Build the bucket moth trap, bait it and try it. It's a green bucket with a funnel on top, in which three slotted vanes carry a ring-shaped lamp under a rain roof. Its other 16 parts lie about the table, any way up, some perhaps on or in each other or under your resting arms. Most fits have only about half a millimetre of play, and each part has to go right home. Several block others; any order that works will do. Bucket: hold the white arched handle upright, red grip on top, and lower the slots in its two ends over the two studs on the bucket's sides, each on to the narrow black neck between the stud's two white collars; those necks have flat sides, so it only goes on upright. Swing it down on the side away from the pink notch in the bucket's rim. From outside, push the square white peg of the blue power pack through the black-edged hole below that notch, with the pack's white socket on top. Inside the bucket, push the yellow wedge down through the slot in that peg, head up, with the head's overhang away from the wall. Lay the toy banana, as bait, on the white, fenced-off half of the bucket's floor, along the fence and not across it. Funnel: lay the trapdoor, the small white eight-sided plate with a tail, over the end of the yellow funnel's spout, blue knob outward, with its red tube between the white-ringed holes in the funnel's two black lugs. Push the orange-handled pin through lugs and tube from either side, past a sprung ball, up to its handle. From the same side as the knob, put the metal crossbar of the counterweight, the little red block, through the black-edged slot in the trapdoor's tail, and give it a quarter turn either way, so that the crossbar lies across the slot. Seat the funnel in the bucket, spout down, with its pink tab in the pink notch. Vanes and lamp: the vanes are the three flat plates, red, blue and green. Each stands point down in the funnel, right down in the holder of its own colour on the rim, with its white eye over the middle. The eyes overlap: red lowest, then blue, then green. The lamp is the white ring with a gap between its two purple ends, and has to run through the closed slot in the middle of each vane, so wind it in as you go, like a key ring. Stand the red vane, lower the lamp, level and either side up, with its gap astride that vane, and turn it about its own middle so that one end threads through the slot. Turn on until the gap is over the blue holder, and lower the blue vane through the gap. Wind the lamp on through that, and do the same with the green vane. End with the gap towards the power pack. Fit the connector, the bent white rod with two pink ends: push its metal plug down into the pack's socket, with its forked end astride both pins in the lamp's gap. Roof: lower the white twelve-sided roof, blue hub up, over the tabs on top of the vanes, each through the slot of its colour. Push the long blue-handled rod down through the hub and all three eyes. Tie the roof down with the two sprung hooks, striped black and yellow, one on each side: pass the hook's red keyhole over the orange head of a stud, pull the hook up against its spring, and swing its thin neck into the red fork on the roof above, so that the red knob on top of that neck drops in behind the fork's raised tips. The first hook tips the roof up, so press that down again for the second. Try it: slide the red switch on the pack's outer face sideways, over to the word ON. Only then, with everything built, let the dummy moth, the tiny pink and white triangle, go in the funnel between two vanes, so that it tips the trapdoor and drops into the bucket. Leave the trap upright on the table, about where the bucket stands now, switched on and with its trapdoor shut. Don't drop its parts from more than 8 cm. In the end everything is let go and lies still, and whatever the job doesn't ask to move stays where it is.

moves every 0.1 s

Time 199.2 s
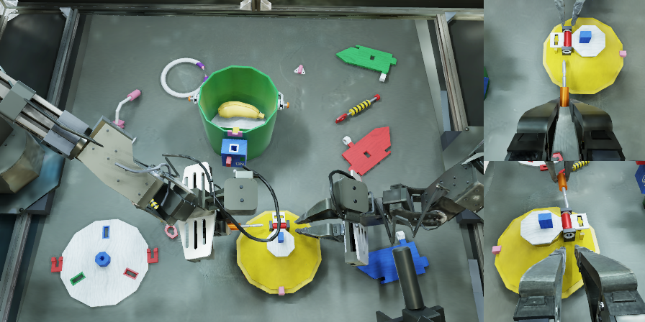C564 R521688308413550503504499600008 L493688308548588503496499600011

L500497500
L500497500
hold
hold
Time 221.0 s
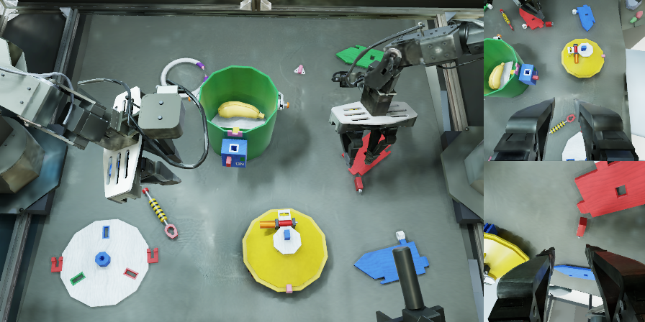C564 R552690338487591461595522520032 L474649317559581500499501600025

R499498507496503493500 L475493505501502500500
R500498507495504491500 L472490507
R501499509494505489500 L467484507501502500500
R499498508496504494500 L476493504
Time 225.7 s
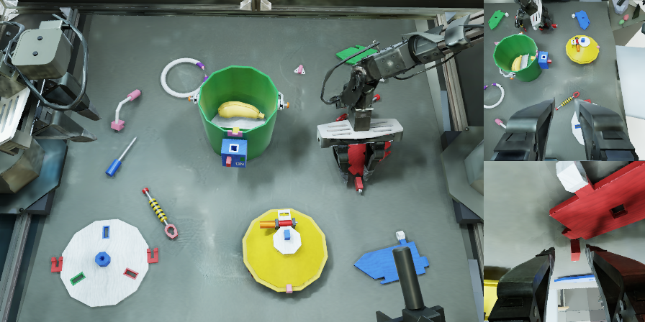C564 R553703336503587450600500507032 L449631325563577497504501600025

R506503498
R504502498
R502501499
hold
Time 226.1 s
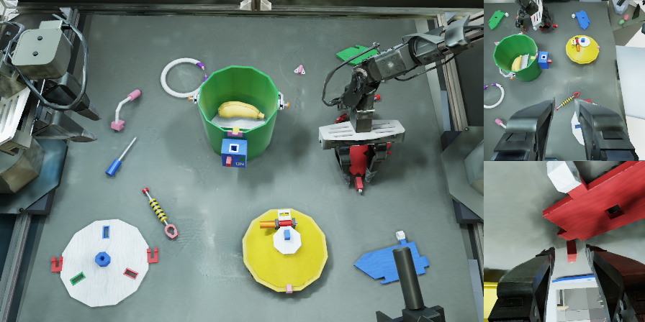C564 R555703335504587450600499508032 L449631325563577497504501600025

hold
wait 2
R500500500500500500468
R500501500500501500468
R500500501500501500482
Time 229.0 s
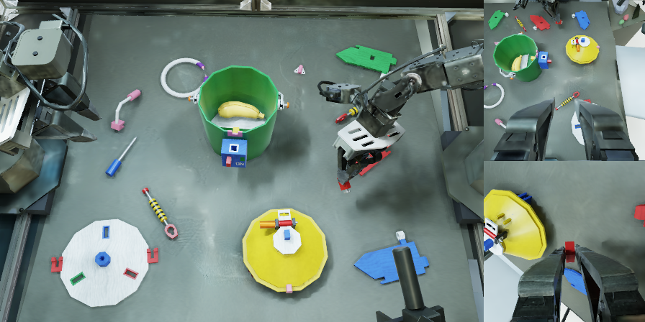C564 R543686328462587468572549549009 L449631325563577497504501600025

R484490492510489518492
R483489492510489518492
R483489492511490518492
R483488492511490517492
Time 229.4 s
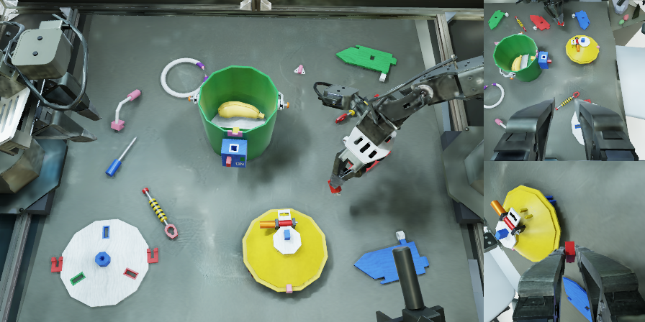C564 R538683326451583473556554563009 L449631325563577497504501600025

R483489491512490516492
R482488492512490517492
R482488491513490517492
R483488491513490516492
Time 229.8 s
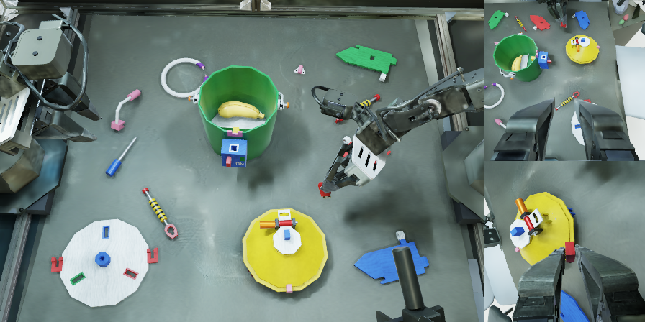C564 R533680323438575478534551579009 L449631325563577497504501600025

R482486491514491516492
R482487491514491515492
R481487491515491515492
R482488491515491514492
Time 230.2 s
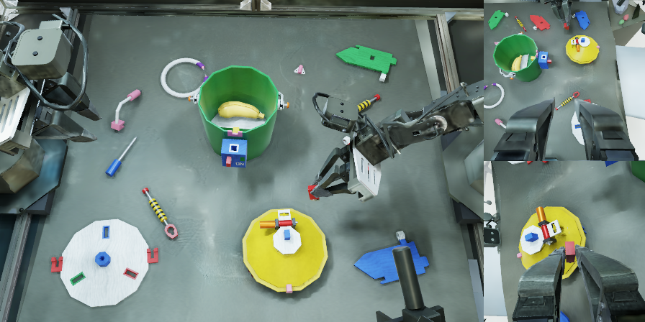C564 R527676320429568483517541590009 L449631325563577497504501600025

R481488490516491514492
R481488490517492514492
R480487490518493514492
R479487490518495513492
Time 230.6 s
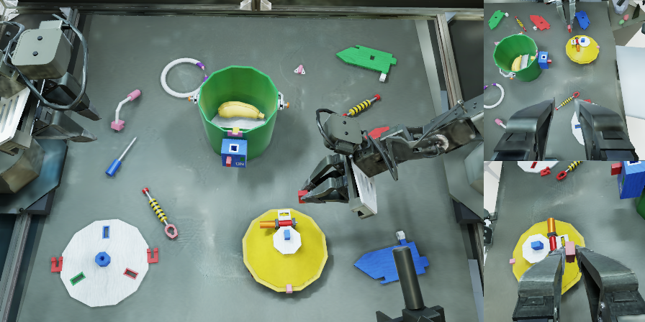C564 R522674317421560489501520598009 L449631325563577497504501600025

R478488490516496513492
R480494491513497511492
R482498491512497510492
R486497493507498508492
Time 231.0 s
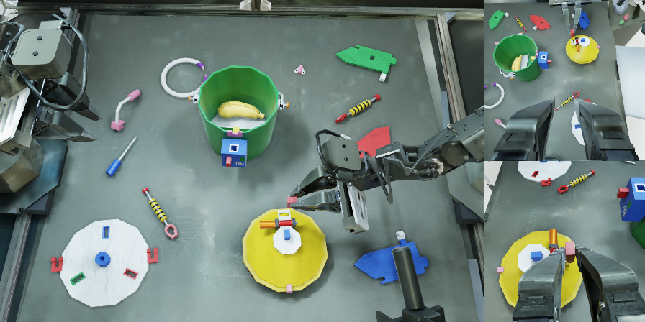C564 R518675315416554495496503600009 L449631325563577497504501600025

R490499495503499505492
R493501497501500503492
R494502498
R495502497
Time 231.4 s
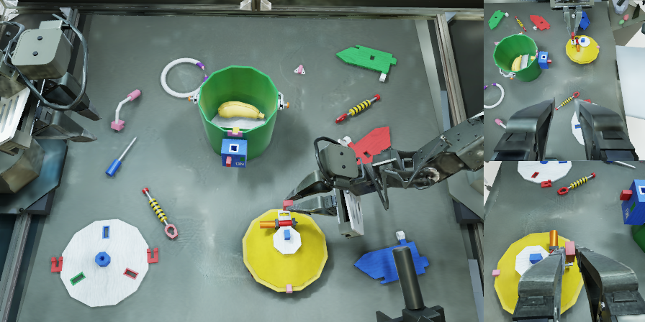C564 R517677314415552496496501600009 L449631325563577497504501600025

R496502497
R497504497
R497503497
R498501497
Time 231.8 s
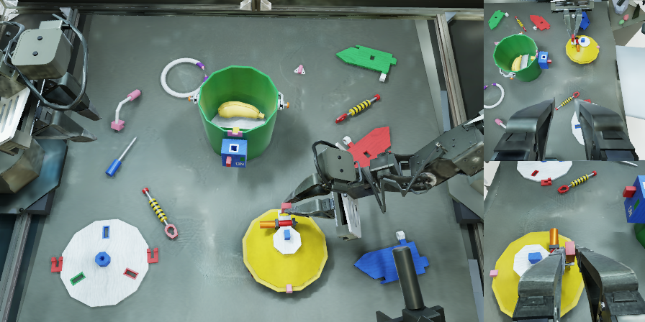C564 R516679314415552496496501600009 L449631325563577497504501600025

R498499498
R498497499
R498497499
R498497499
R498497498
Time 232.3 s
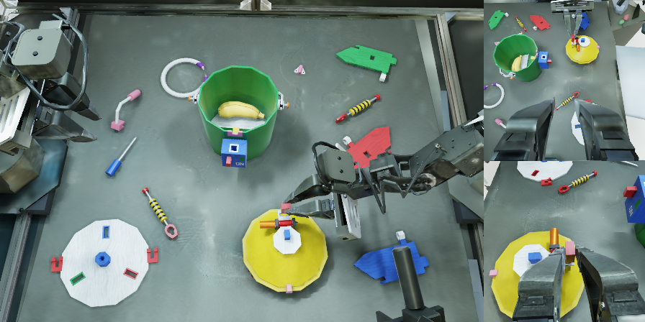C564 R516679314414552496495501600009 L449631325563577497504501600025

R498498499
R499498499
R499498499
R499499499
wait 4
R499500499
hold
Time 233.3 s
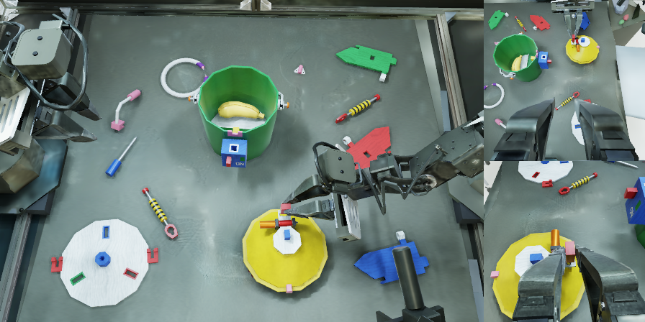C564 R516679314414551496495501600009 L449631325563577497504501600025

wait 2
R499500500
hold
R499501500
hold
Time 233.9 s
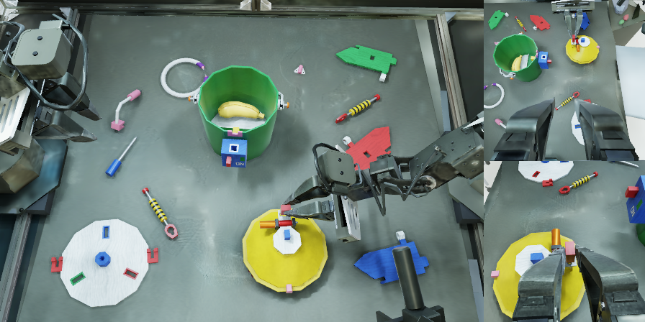C564 R516679313414551496495501600009 L449631325563577497504501600025

R499501500
R499502500
hold
R499501501
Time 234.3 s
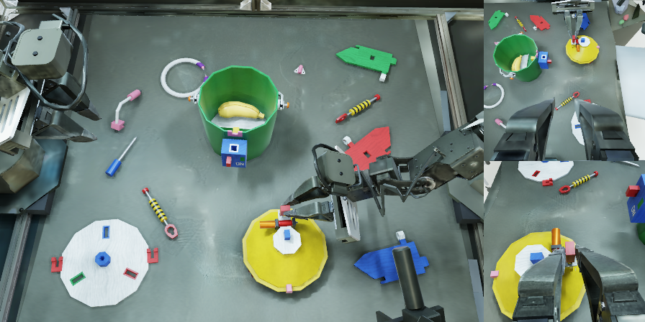C564 R516680313414551496496501600009 L449631325563577497504501600025

R498500502
R500500502
R501500502
R501501502
R501499500
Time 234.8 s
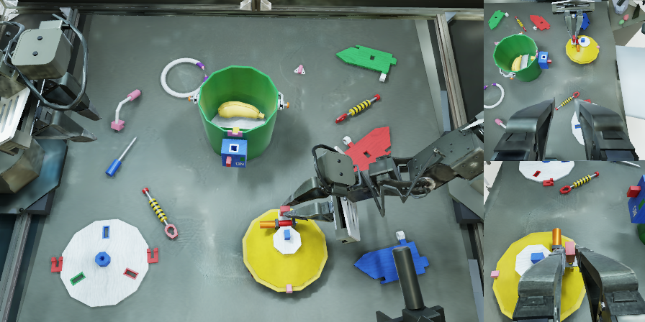C564 R516680313414551495495501600009 L449631325563577497504501600025

R500500501
R499501500
R499501501
R500501502
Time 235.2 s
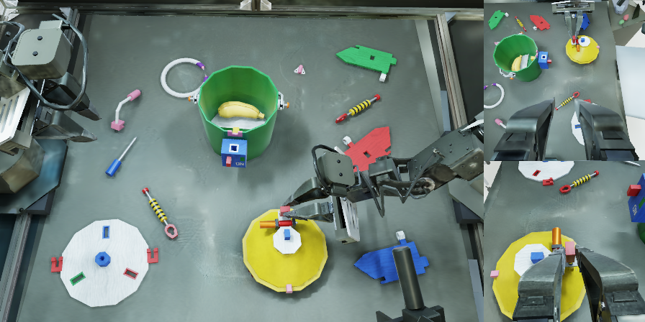C564 R516680313414551495495501600009 L449631325563577497504501600025

R500502502495500501492
R500503504489500500492
R502506507487500499492
R502507510488499498492
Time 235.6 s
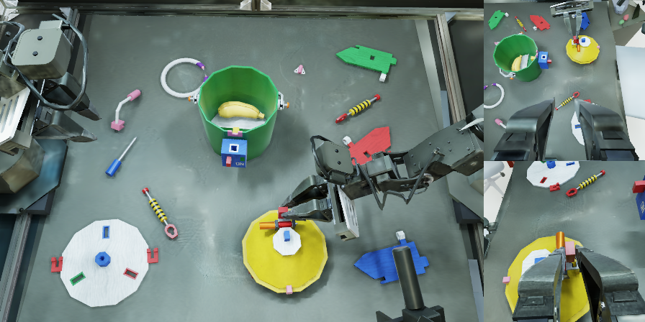C564 R515680312413548488496517598009 L449631325563577497504501600025

R503508508488498498492
R503508507488498499492
R503508506488499499492
R503507506488499499492
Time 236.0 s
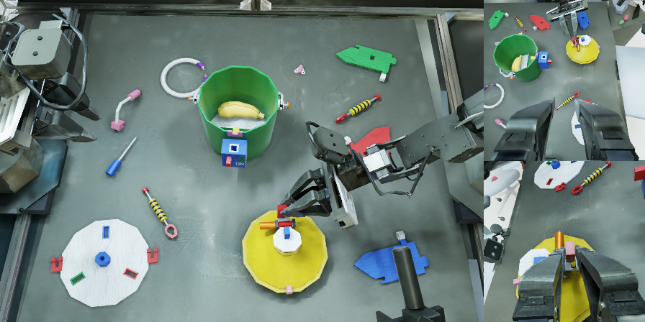C564 R515681313414545478495535593009 L449631325563577497504501600025

R503507506487499498492
R504509506487499498492
R504509506487499498492
R504508505486500498492
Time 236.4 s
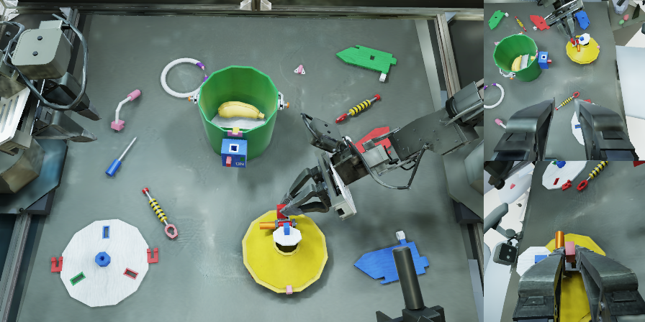C564 R514682314414541469495552585009 L449631325563577497504501600025

R504507505492500499492
R505506503
R505506502
R505507502
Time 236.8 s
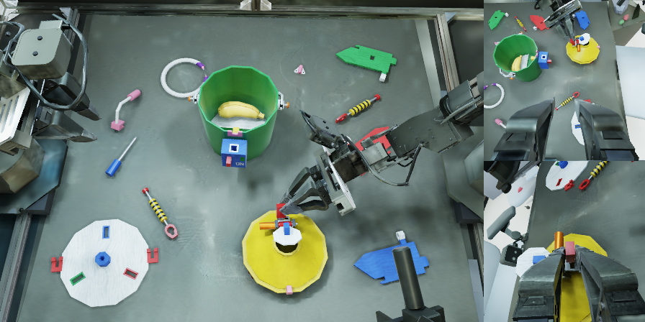C564 R514683314414539467494556582009 L449631325563577497504501600025

R504506502
R505507501
R505507501
R505506500
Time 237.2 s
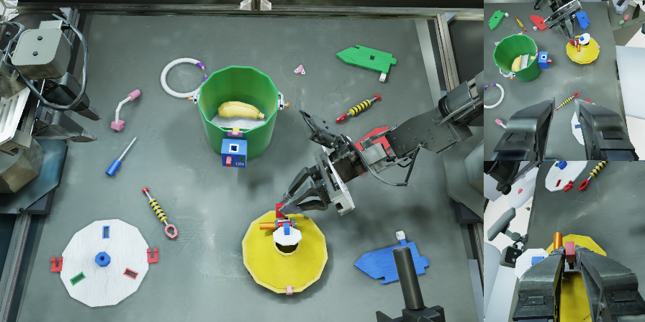C564 R514683315414539467494557582009 L449631325563577497504501600025

R506506500
R506506500
R505505500
R504505500
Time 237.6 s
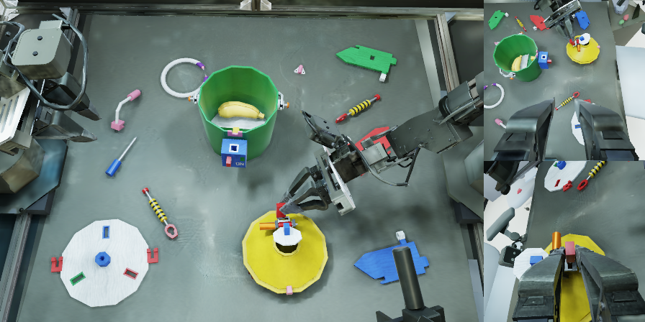C564 R514683315414539468495557582009 L449631325563577497504501600025

R504505500
R503503499
R503504500
R502502499
R502503499
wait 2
R502502499
R501502499
R501502499
R501502500
hold
R501502499
R501502499
R501502500
R501502499
R500499501
